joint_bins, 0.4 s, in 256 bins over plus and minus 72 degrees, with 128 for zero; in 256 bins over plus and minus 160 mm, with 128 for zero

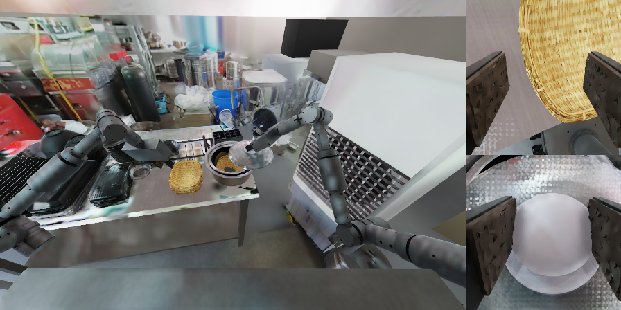R joints 139 -106 -72 -87 25 93 -30, 654 -88 211, 42 52 -74, 77 -63 0, 39. L joints 53 80 -74 -104 -42 97 -42, 581 298 156, 29 -23 -93, -17 -97 18, 48. Torso joints 222. Base. Camera 81 0 655, 75 0 -66, 0 -100 1

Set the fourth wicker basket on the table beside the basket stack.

145 122 124 154 120 112 132 106 125 133 125 146 125 130 116 91 128 128 128 128
